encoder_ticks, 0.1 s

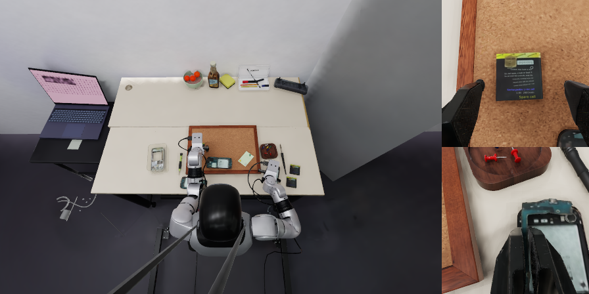R joints -8 -46 8 -19 74 38 -47, 302 -247 20, 72 -20 -66, -26 -96 0, 5. L joints -58 -4 17 13 10 83 2, 411 123 54, 63 0 -78, 2 -100 1, 70. Camera -46 -2 1002, 44 1 -90, 1 -100 -1
1953,1529,2139,1837,2886,2476,1512,5,1393,2007,2239,2196,2156,2989,2065,70

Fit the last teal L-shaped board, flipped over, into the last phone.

1956,1533,2143,1837,2885,2475,1513,1,1393,2007,2239,2196,2156,2989,2065,71
